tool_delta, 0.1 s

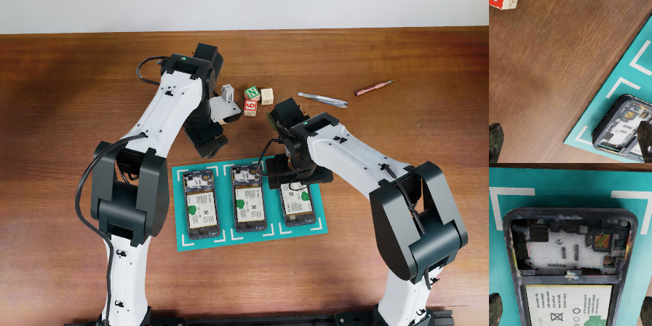R 128 872 288, 0 100 0, 99 0 13, 90. L -88 833 370, -2 100 -6, 58 -4 -81, 87. Camera 907, 1 94 35, 100 -1 0

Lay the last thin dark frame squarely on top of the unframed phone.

R505520470502504508501 L462496491501503490501
